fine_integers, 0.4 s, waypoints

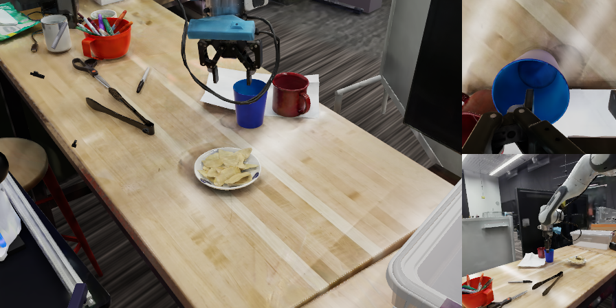R 585 -37 105, 4 -7 -100, -57 82 -8, 76. Camera -95 -855 690, 51 62 -60, 77 -64 0
58493,-3671,10524,-9379,29832,-1236,7579

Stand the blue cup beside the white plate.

58926,-3704,8345,-9324,29740,-1199,1620
